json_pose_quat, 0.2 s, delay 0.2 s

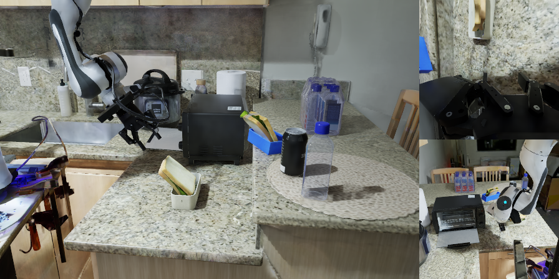R 449 203 116, 57 -24 -78, -79 9 -60, 62. Camera 516 -901 512, 12 94 -33, 99 -12 0
{"arm": {"position": [0.449, 0.203, 0.116], "rotation": [0.151, -0.609, 0.722, -0.292], "gripper": 0.062}}

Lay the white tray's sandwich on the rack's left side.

{"arm": {"position": [0.448, 0.139, 0.126], "rotation": [0.178, -0.605, 0.722, -0.285]}}
